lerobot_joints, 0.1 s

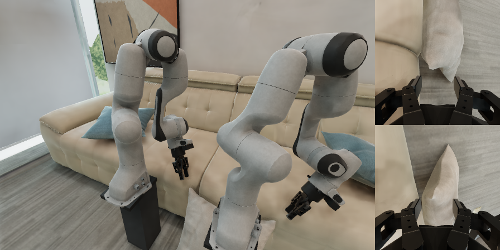R joints -36 20 -15 -152 10 136 -10, 149 -448 -10, -33 47 -82, -92 2 38, 50. L joints -43 13 9 -166 -85 144 91, 160 59 -7, -35 -44 -83, -93 2 38, 50. Camera -513 -274 659, 82 38 -44, 42 -91 0
{"right_j1.pos": -35.6, "right_j2.pos": 20.2, "right_j3.pos": -15.2, "right_j4.pos": -151.9, "right_j5.pos": 10.0, "right_j6.pos": 136.2, "right_j7.pos": -9.6, "right_grip.pos": 59, "left_j1.pos": -43.0, "left_j2.pos": 13.2, "left_j3.pos": 8.9, "left_j4.pos": -165.8, "left_j5.pos": -85.0, "left_j6.pos": 143.8, "left_j7.pos": 91.0, "left_grip.pos": 59}

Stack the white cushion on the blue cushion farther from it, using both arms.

{"right_j1.pos": -35.9, "right_j2.pos": 20.5, "right_j3.pos": -15.0, "right_j4.pos": -152.1, "right_j5.pos": 10.4, "right_j6.pos": 136.8, "right_j7.pos": -10.0, "right_grip.pos": 59, "left_j1.pos": -43.4, "left_j2.pos": 13.5, "left_j3.pos": 8.8, "left_j4.pos": -166.0, "left_j5.pos": -86.2, "left_j6.pos": 144.0, "left_j7.pos": 91.9, "left_grip.pos": 59}
